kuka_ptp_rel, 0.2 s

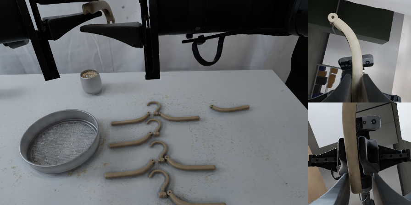R joints 28 89 -76 92 63 6, 262 54 409, 3 100 -5, -23 -4 -97, 28. L joints -11 69 -57 -96 54 -2, 300 67 406, 48 -88 -3, 19 7 98, 11. Camera 2 -16 485, 77 -1 -64, -2 -100 -1

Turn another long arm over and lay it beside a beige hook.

R: PTP_REL {A1 -0.95, A2 -1.42, A3 1.63, A4 -0.23, A5 1.02, A6 -0.13}
R: GRIP(29.6)
L: PTP_REL {A1 1.50, A2 -0.40, A3 0.54, A4 0.08, A5 1.97, A6 0.09}
L: GRIP(0.0)
